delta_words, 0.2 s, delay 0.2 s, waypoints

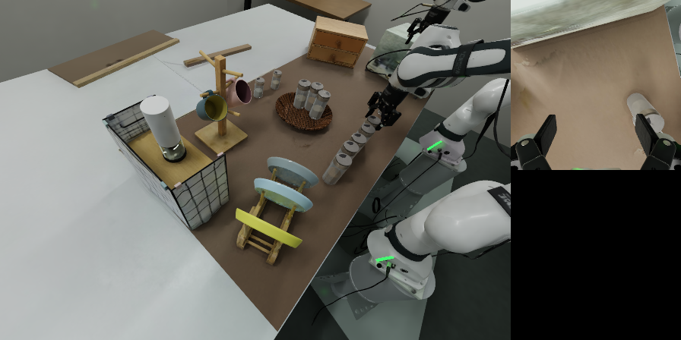R 820 376 1060, 0 100 0, 43 0 -91, 87. L 542 513 643, -2 100 -2, 18 -2 -98, 75. Camera 619, 9 81 58, 99 -11 0

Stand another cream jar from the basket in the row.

R away 1 tipaway 0 close 1 L up 10 tipaway 0 open 12
